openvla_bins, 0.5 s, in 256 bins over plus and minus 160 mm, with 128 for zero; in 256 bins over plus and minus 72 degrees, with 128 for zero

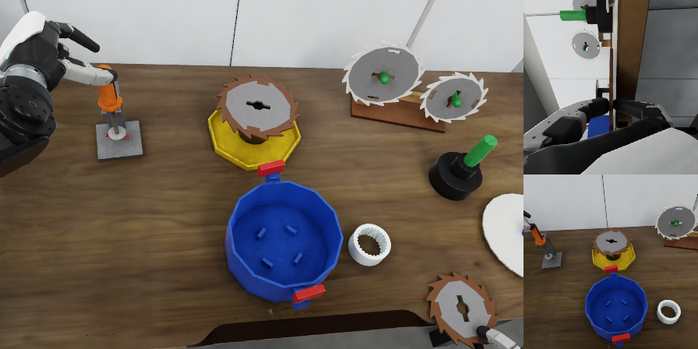R 364 262 750, -38 -81 44, -15 52 84, 3, tips -5 132 176, -4 153 173, -14 122 115, -33 124 111, -52 127 109. L -238 -168 655, 57 -7 82, -54 -78 31, 44, tips 10 110 183, 8 172 178, 17 124 114, 36 124 110, 55 128 108. Camera 724, 14 -52 -84

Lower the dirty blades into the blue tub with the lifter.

128 128 128 128 128 128 0 128 128 128 128 128 128 128 128 128 128 128 128 128 128 128 126 137 148 128 128 128 121 128 128 128 128 128 128 128 128 128 128 128 128 128 128 128
